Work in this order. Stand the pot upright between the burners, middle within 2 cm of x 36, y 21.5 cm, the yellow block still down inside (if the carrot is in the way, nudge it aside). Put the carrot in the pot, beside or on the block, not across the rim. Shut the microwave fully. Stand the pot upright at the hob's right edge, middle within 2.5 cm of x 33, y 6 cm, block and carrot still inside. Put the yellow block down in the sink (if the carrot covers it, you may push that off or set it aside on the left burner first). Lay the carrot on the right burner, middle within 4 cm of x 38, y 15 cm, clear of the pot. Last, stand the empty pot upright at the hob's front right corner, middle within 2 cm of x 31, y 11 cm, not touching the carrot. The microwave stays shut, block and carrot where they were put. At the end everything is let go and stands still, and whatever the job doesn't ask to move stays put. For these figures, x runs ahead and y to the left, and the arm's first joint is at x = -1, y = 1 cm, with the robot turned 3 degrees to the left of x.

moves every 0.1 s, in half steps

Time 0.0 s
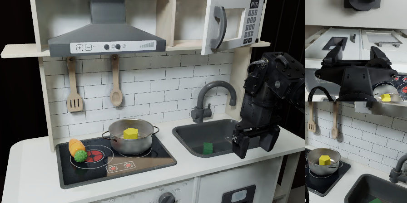C522 R547565359498600508409502459056

R472504513501500502500
R446504530507500502500
R455502525506494500500
R451506523503492500500
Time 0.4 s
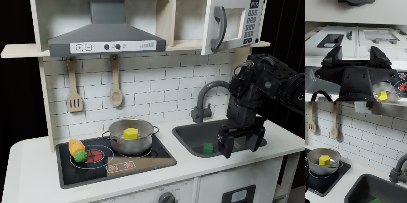C522 R540566361496599509408500460056

R438506529
R428510529504496502500
R426510531504494502500
R428510532504494502500
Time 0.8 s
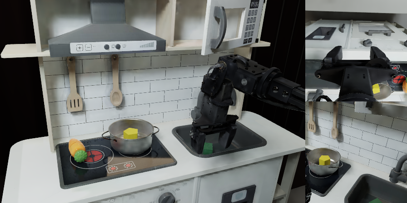C522 R528568366493599511409498459056

R428510532506496500500
R428512532506496500500
R426512531506496500500
R426514531506498500500
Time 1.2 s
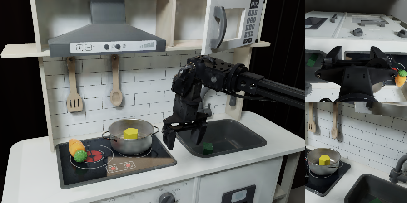C522 R514569372491599514409497458056

R425514532506496500500
R425514532504496502500
R426514531504498502500
R428516529506498500500
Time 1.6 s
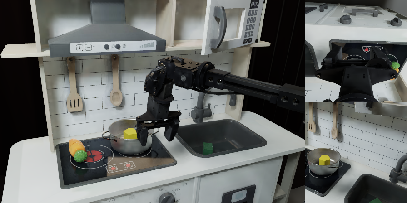C522 R501571377488598516410496457056

R425516532506498500500
R426518531506498500500
R428518532506498500500
R426518531504498502500
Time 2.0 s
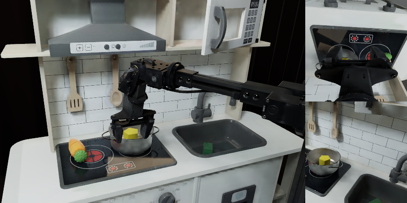C522 R487573383486597519410495456056

R426518531505498503500
R426520531
R426520531
R434522527503500497500
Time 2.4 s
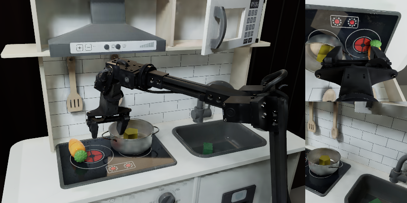C522 R473574389482596521411493455056

R440524525
R444522524503500497500
R450518521
R462518517503500497500
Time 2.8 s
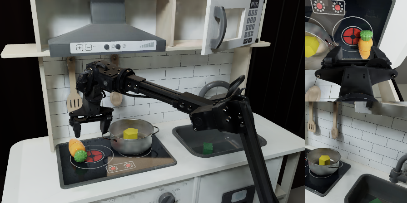C522 R463576393481596522412494454056

R471514512
R476512509503500497500
R478510508
R481508508504500499500
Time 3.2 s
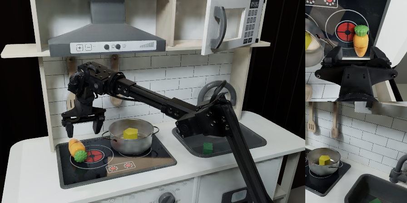C522 R459577395481595523412494453056

R482508507
R484508509503498497500
R485504510
R485508507
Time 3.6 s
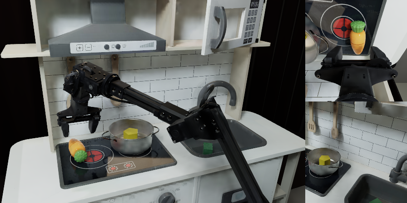C522 R456578396481595524412494453056

R491506505
R497506503
R498504501
hold
R500502503
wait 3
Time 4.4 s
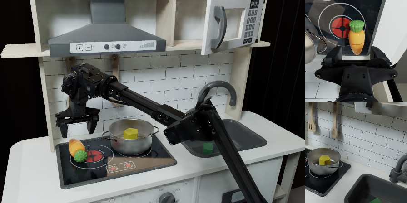C522 R455578396481595524412494453056

hold
hold
hold
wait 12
R502524506492502494500
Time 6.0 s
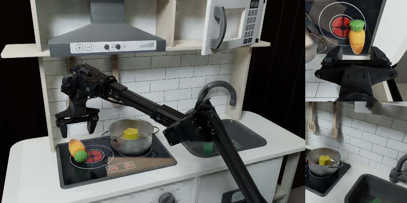C522 R455579397482595524412496453056

R505546512485502489500
R503560513484502487500
R502562509487502488500
R498542504493502498500
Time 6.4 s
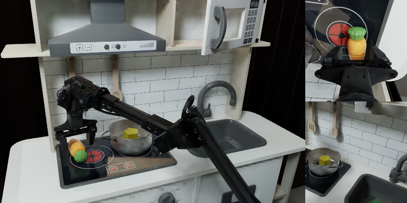C522 R455588397491598518412501452056

R501524504498506507500
R501506504501504507460
R504496505498504504460
R501490504498504504460
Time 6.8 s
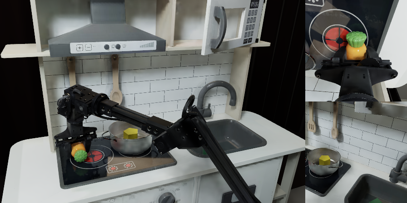C522 R454592396491598518412501452035

R501494504498504504465
R504496505498502504466
R501496504498504504466
R494490484500502503490
R489486465
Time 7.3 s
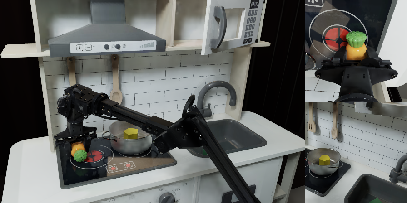C522 R455592396491598517411500454034

R489486468
R487488466
R489492465
R490494469
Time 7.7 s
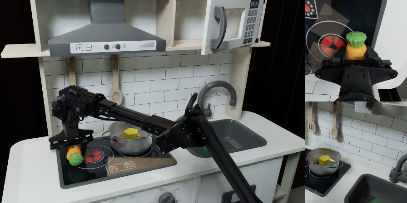C522 R453591390491598517411500454034

R491494474
R494492487
R495494488
R494496487
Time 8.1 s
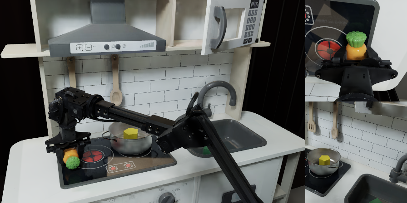C522 R452591387491598516411499454034

R496498485
R493498482
R493498485
R495496491501500504518
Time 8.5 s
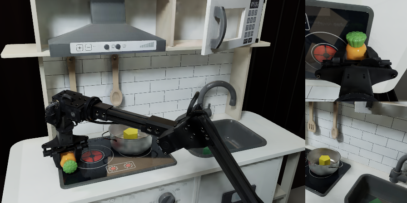C522 R452592385490598516411499454035

R497494497501500504518
R499494498500500503515
R499494498
R500496500
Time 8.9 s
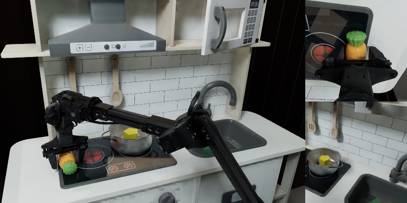C522 R452592384490598516412499453051

R498496501
R498494501
R499496498
R500496500
R500496500
R500494500
R500494500
R499496498
R497496500
R498494501
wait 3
R499496498
hold
R500466500503498503500
R500434500505496506500
R511418509506498508500
R518414521509498508500
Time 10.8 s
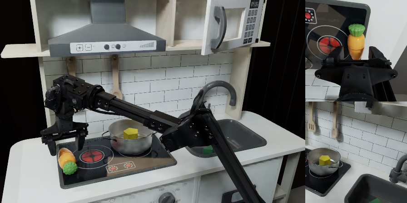C522 R452581385487597518412497452051

R534446540510488505500
R548480557510478502500
R548490554508482504500
R554492561507486502492
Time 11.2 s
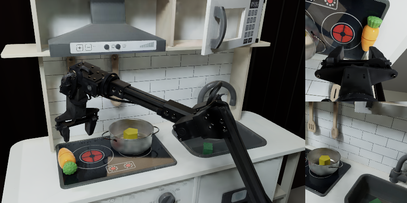C522 R458576391482596523422501437049

R557492562508480501492
R554494554508482501495
R556496557507482502495
R557496559508478501495
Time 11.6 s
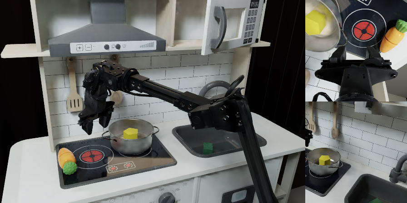C522 R467576401479595525435506424040

R554496554506484500500
R555496556506484500495
R557498559507480499500
R556500554507484499500
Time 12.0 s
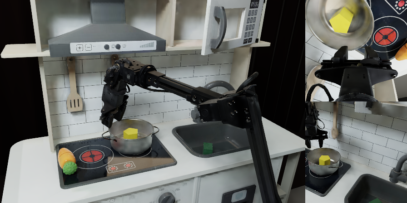C522 R476577410477594526449511415035

R554510554503486500500
R547514549503484500500
R543518545502488499500
R539518537500492497500
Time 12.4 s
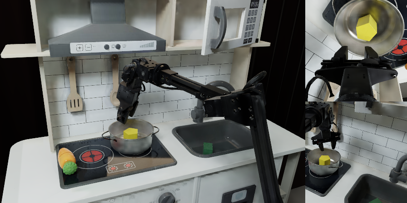C522 R483577418474593526461515409034

R526512525
R521504524501498502493
R519502523501494502493
R519502523503496503500
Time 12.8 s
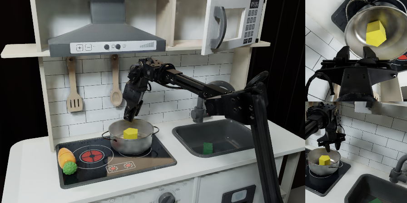C522 R486578421474593526466517408028

R518502521501498504500
R517500520501498502500
R515500518501498502500
R515502518501498502500
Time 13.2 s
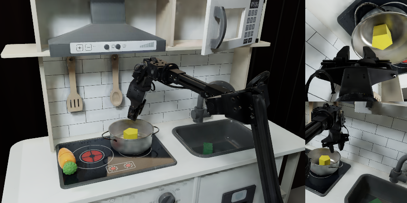C522 R488578423473593527469518407028

R516500516
R512502511
R508502509
R505500506
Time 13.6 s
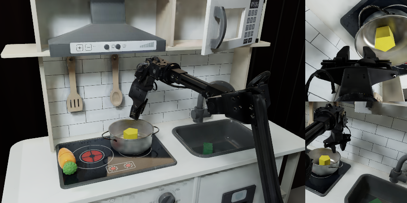C522 R489578424473592527469518407028

R505502506
R506502508
R505500506
R505502506
R505502506
R505502506
R505502506
R505502506
R505500506
R505502506
R504502505
R504500505
R504500505
R502502506
R504500505
R504500505
R504500505
R504502505
R504502505
R503500503
R504500505
R507512502484502493500
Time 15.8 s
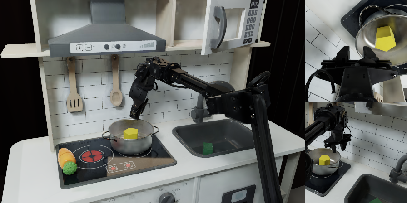C522 R489578424473593526469517406028

R510522497470504486500
R513538500463504481500
R511550501462502480500
R507556505477502488500
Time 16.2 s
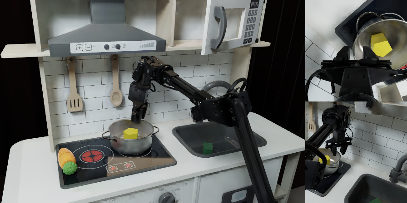C522 R491583423485599506471501404028

R502558506490500495500
R504538505
R505518503497500500472
R504508502497502500472
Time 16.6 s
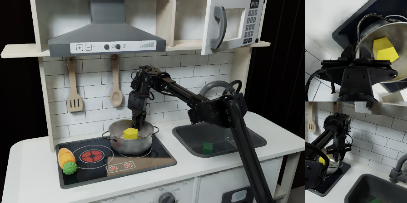C522 R490588424486599503471499404011

R504506502498502501485
R504504505500500500493
R504504505500502500493
R507506505500502500493
R505490503499504498493
R505472503
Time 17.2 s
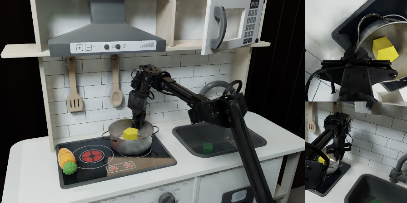C522 R490587423486599502471498404007

R505472503
R504476505
R505486503
R505494503
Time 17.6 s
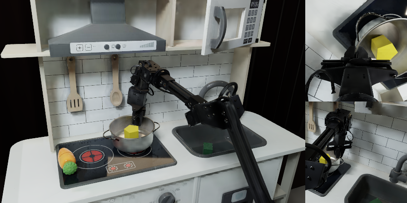C522 R490585424487599501472497404006

R505498503
R504496502
R504496502
R504496502
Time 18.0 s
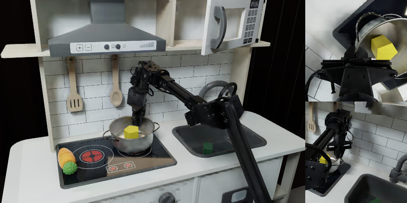C522 R490586424487599500471497404006

R504496502
R504496502
R504496502
R504496502
R506496500
R506494500
R505496503
R494488484504518502495
R485478463508530504495
R483474455508534504495
R484476456505534503495
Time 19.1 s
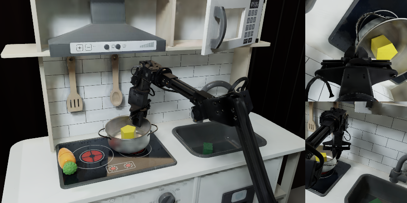C522 R491584419487599505448497414006

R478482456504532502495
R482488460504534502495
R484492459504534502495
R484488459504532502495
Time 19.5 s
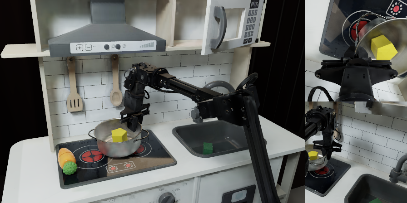C522 R488584412489599508427498431006

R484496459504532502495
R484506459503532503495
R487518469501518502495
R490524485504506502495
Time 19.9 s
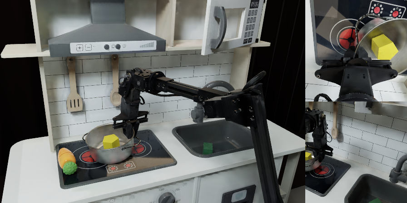C522 R486586406490599511416497447006

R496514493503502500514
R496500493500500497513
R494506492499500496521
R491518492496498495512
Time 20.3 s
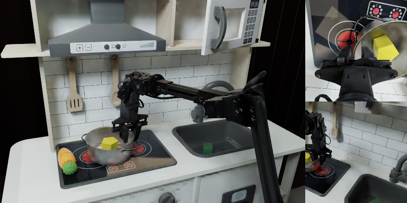C522 R486588406490599511415497448025

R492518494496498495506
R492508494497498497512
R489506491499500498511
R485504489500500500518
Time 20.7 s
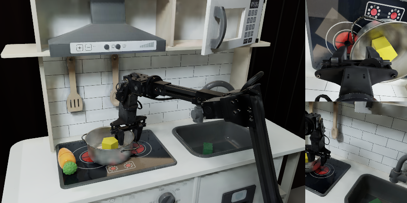C522 R485588405491599510415498448041

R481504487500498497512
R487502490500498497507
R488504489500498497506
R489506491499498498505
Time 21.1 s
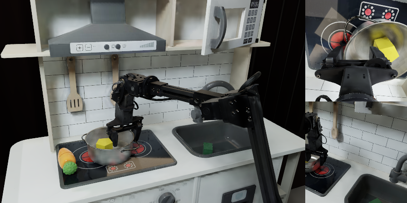C522 R483588404491599510415498447054

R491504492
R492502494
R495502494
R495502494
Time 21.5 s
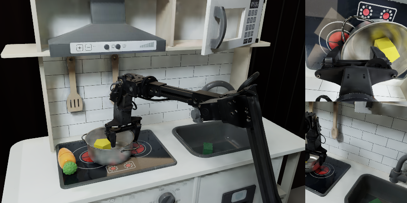C522 R482588403491599510415498447055

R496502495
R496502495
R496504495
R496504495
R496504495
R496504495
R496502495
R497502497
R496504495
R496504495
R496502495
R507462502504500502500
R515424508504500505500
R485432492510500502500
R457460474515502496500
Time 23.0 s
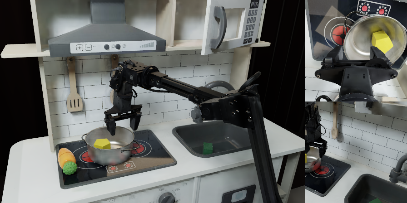C522 R482579404491599514414500449055

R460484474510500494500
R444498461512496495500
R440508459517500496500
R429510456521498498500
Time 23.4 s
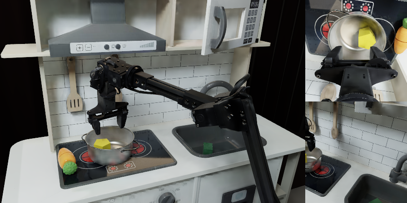C522 R473576398495597524413507451055

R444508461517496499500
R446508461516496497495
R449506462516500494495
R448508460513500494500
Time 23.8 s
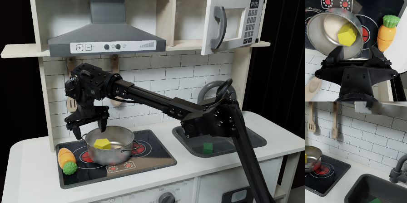C522 R463576392496593536413514453051

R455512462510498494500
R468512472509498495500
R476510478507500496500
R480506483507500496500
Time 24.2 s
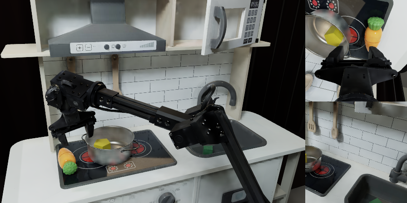C522 R457577388498591541413518454051

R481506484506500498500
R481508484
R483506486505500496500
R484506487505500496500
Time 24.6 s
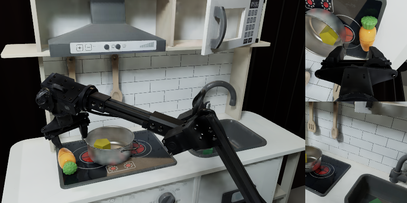C522 R455577387499590544413520455051

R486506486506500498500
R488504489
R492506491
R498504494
